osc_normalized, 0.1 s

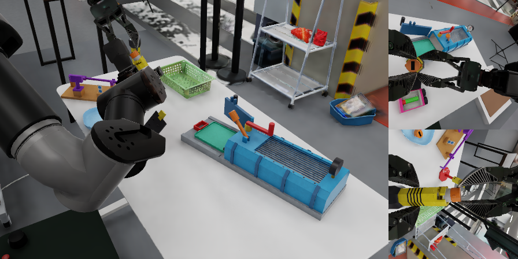R 422 40 223, 48 82 -33, 83 -30 47, 34. L 394 86 293, 21 -72 -66, -90 12 -41, 24. Camera 63 -853 722, 40 70 -59, 87 -50 0

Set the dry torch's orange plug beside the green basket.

[0.000, 0.000, 0.000, 0.000, 0.000, 0.000, 1.00, -0.012, 0.012, 0.029, 0.000, 0.000, 0.000, 1.00]
